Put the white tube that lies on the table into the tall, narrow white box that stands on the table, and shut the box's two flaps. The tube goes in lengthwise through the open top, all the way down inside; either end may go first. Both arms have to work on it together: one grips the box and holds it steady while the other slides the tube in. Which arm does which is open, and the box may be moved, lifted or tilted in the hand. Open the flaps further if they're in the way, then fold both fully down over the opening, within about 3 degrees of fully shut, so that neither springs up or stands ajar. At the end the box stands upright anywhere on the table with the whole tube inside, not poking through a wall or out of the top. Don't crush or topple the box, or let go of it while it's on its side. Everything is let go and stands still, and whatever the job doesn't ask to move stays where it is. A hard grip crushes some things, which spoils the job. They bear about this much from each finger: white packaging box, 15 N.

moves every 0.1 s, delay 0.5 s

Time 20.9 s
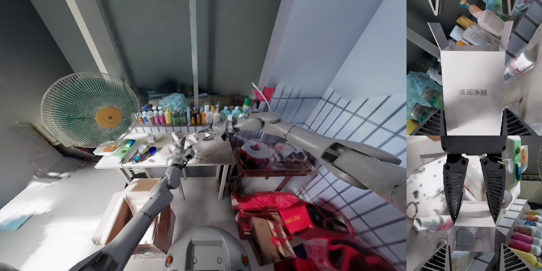C538 R496619401427557538445418517064e599573298 L474639410513512598554583482065e426603250 E500539

hold
hold
R496505502
R490508503
R486510502
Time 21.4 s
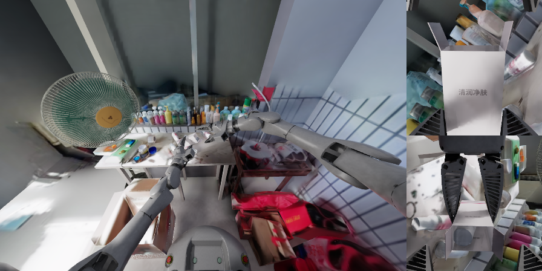C538 R496619401427556539446418517099e599573298 L474639410513512598554583482065e426603250 E500539

R486508503
R492504503
R497501503
R500500503
R500500502
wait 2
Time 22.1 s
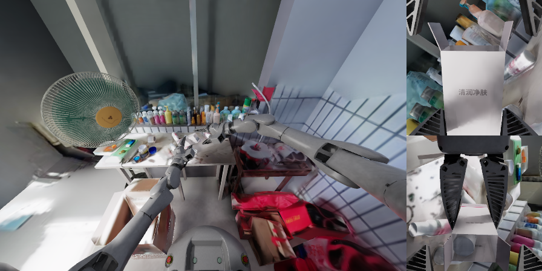C538 R491622401426556538446417517099e596574299 L474639410513512598554583482065e426603250 E500539

hold
hold
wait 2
R500499500499500500460
R501499500499500500460
R502499499500500500460
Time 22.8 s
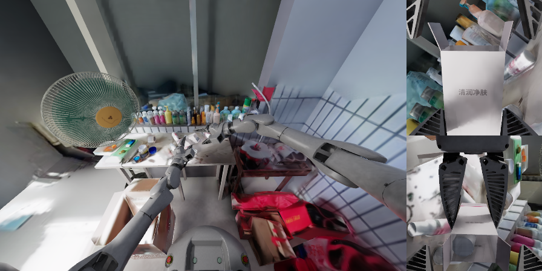C538 R491623402427556538446418517099e595574299 L474639410513512598554583482065e426603250 E500539

R502500498500500500467
R502500499499500500476
R502501500
R500501501
R498501500
R498502499
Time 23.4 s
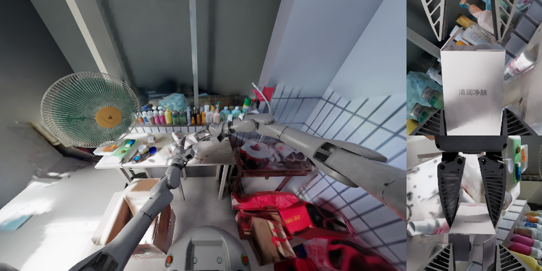C538 R491622402427556538446418517026e595574299 L474639410513512598554583482065e426603250 E500539

R498502499
R499502499
R499502500
R499503500
R499503500
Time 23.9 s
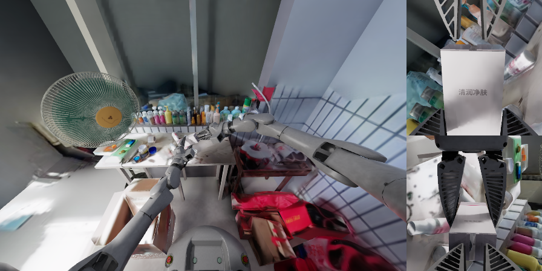C538 R491622402427556538446418518020e595574299 L474639410513512598554583482065e426603250 E500539

R499502500
R498503501
R498502501
R500500500
R500500500
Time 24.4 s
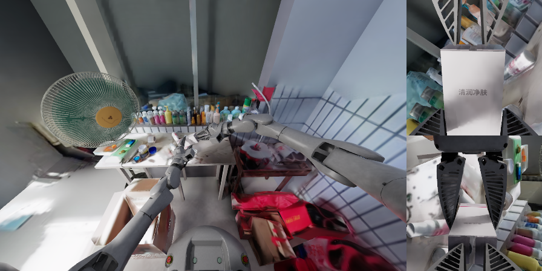C538 R490623402427556538446418518020e594574300 L474639410513512598554583482065e426603250 E500539

R501500500
hold
hold
hold
R506497497
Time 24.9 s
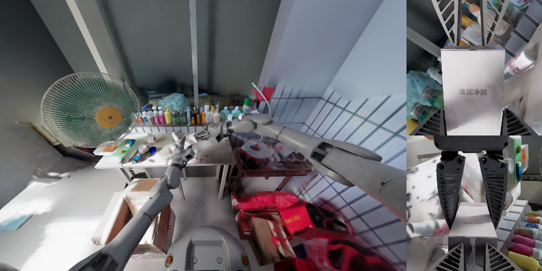C538 R490623403427556538446418518021e595574300 L473639410513513598554583482065e426603250 E500539

R512492495
R519486494 L500499497499500493500
R523484493 L500498493497500487500
R521487494 L499499486494500480500
R518490495 L499499482493500475500
R514492495 L500499480492500473500
R511494496 L500500480492500473500
R509495497 L498503482492500473500
R508494497 L496508483492500473500
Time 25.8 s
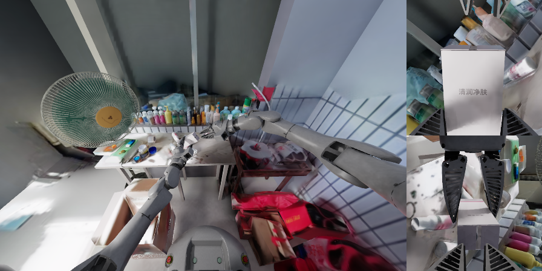C538 R497617401427556538446418518021e600572298 L474638408515513598564574480065e427604247 E500539

R508494497 L491520487492500475500
R508493497 L486531491492500477500
R508493497 L487532495494499484500
R508493497 L492526498497499490500
R507494497 L496515500499500495500
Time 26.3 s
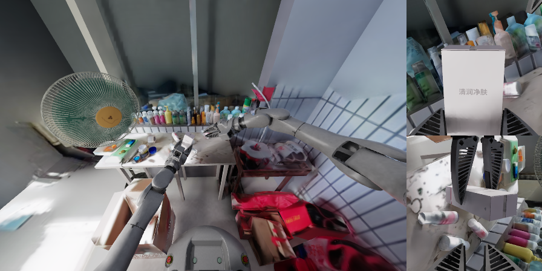C538 R503614399427557538446418518021e604570296 L473636400522517596591533473065e429605236 E500539

R506495498 L497509501
R503497498 L498503501
R501498499 L499501501
hold
hold
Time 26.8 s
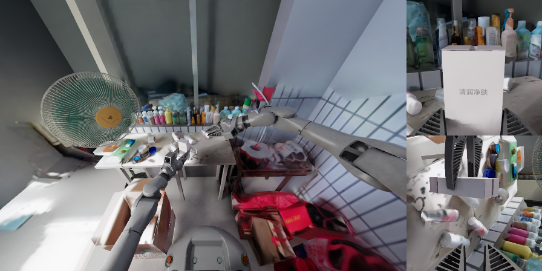C538 R507611398427557538446418518021e607569295 L469649396528518594596501472065e431605234 E500539

hold
hold
hold
hold
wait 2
R500501500500500500540 L499500500500500500527
